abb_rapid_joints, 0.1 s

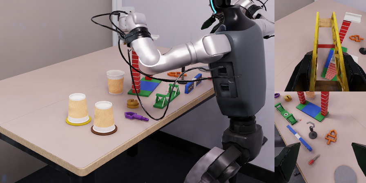R joints 3 -81 -40 11 37 28 89, 229 -294 208, 48 65 -59, 80 -60 -1, 82. L joints -69 62 -13 -4 -58 69 -33, 354 85 228, 53 -73 -44, -80 -60 3, 36. Camera -489 1169 564, 55 -75 -37, -80 -60 1
T_ROB_R: MoveAbsJ [3.1,-81.1,-40.3,11.0,37.0,28.3,89.1], vmax, fine, tool0;
T_ROB_R: g_MoveTo 81.8;
T_ROB_L: MoveAbsJ [-69.1,61.7,-12.7,-4.5,-58.1,68.5,-33.3], vmax, fine, tool0;
T_ROB_L: g_MoveTo 35.8;

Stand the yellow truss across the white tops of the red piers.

T_ROB_L: MoveAbsJ [-77.9,55.1,-23.7,1.6,-52.3,63.4,-42.4], vmax, fine, tool0;
T_ROB_L: g_MoveTo 24.0;
